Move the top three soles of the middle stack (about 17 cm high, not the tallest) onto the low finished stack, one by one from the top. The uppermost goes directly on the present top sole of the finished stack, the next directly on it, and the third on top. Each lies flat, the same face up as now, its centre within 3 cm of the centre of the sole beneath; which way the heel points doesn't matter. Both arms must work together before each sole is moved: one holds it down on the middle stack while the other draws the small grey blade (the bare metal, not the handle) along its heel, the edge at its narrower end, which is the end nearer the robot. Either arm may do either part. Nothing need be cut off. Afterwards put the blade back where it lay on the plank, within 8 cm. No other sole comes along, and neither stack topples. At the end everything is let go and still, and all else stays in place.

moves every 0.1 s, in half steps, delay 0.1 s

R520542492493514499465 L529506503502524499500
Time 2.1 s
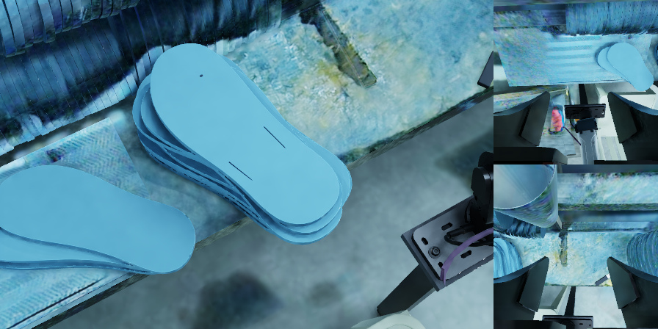C567 R554624379465557574589497545087 L401629298485592535590498544087

R541584485488528496465 L561514507504548500500
R556616479483538496478 L588516509509570501500
R567610483488546496500 L604504511515582500500
R571598493492552497500 L604496511520584501500
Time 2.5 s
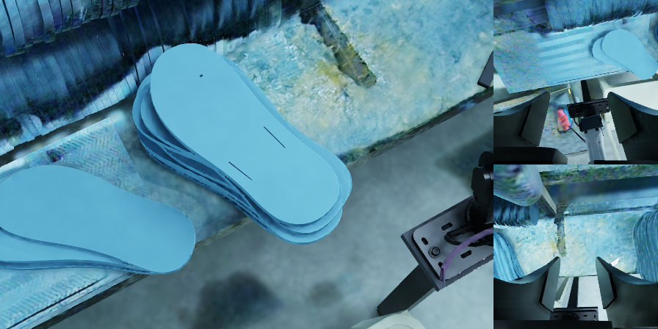C567 R558640374473567569593499537053 L409634298494593535597497525087

R570596497495554498500 L605500513520586501500
R569596500493556499500 L603508514519588499500
R570594502493558499500 L603508514518588497500
R570588508491560499500 L601506515519586499500
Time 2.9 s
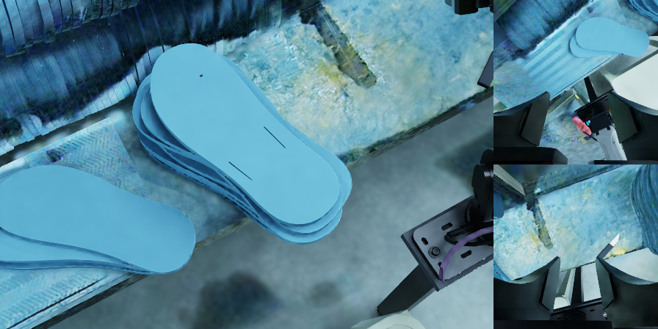C567 R567658371489575566598498518053 L423636299508592539599497489087

R571586510491562499500 L604504516519586499500
R571584514487566499500 L601504515519586499500
R570586517483570501500 L599504514518586497500
R569584519481574501500 L597506514516586498500
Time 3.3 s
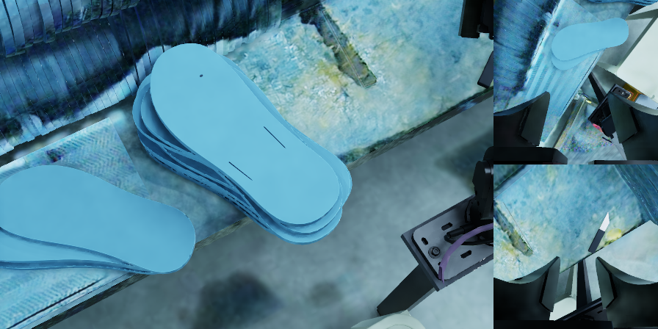C567 R577676370510583555599497487053 L440639301526590535583498444087

R569578519481578501500 L596508517516586498500
R551548518492558501500 L595512520513586499500
R533518517504538498500 L592516523511584500500
R518496517510520498500 L590516524511584500500
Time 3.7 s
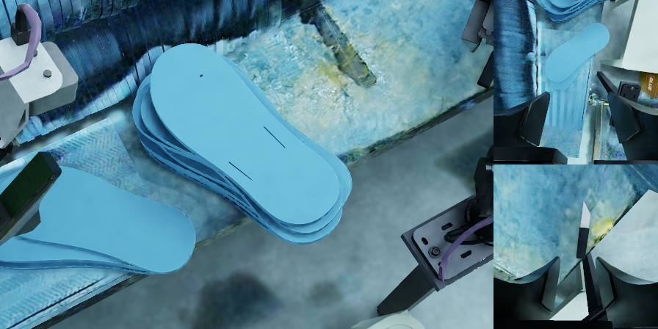C567 R585689371523590536591493459053 L453641303538589526552503415087

R513494512507514497500 L588510525513584499500
R511496506506510498500 L587502527516584498500
R510496504505510496500 L587496527516586498500
R510496503503508497500 L586496521514586498500
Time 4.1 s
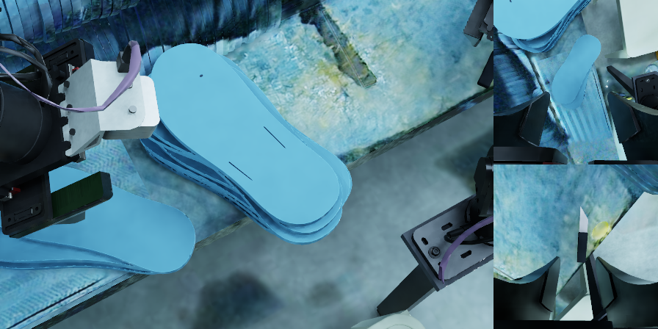C567 R586688372525589538589494454053 L466646307543590512513508401087

R506498500 L587498516512586497500
L560496499506562498500
L533492486500538496500
L512488478496518495500
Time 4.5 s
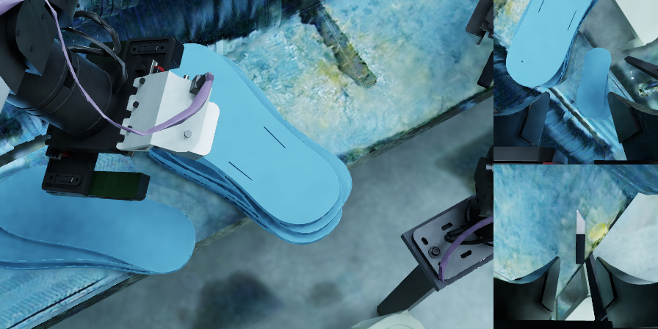C567 R587688373527588538587494451053 L476648313543590503476515404087

L508484477495510493500
L507484480493506494500
L507486480493504494500
L508488482493504494500
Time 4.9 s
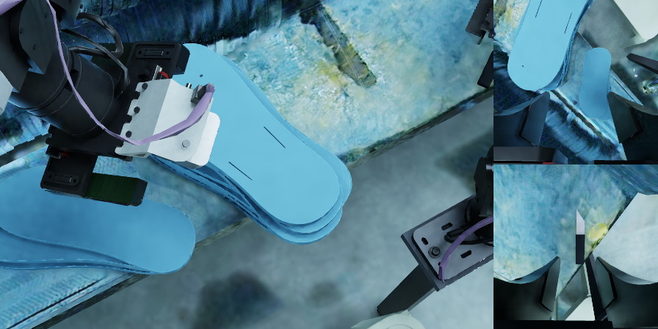C567 R587688373528588538587494451053 L477647312544590502471516406087

L505496485492502497500
L503498490
hold
hold
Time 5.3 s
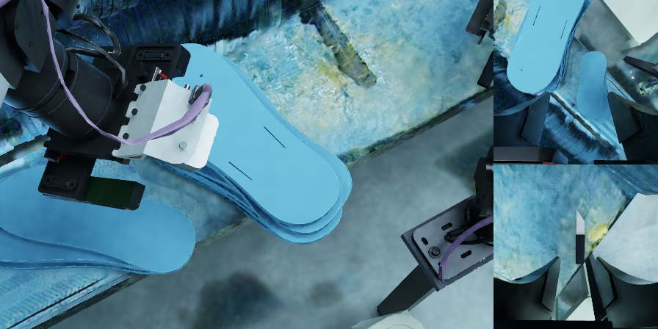C567 R587688373528588538587494451053 L477646310546589499470514406087

hold
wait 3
R501518497500498500490
R503532497500498500490
R503538497500498500493
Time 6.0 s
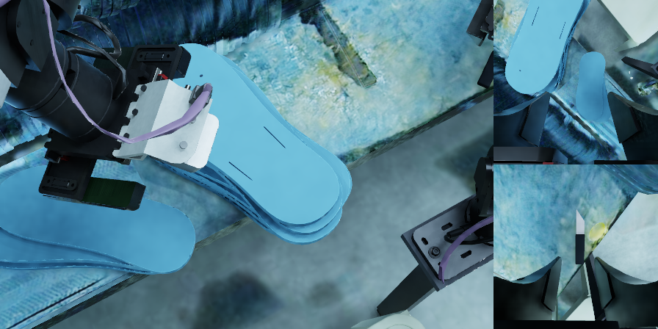C567 R587690372528588538587494451046 L477646310546589498470513405087

R502532506
R500526511
R500526511
R501524508
